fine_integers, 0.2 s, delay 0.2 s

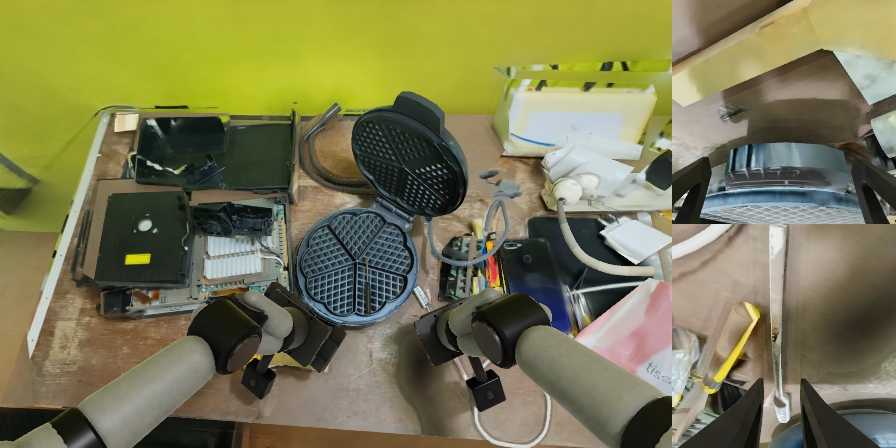R 486 -73 31, 24 13 -96, -46 89 0, 23. L 482 128 41, 31 -21 -93, 54 84 -1, 89. Camera 320 15 773, 41 11 -90, 7 -99 -9
48611,-7290,3051,-6777,27949,982,2300,48168,12847,4099,7788,26548,-1686,8867

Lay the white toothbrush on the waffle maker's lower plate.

48460,-7407,2189,-6732,28058,987,2444,47682,13902,6349,7792,26626,-1545,8978
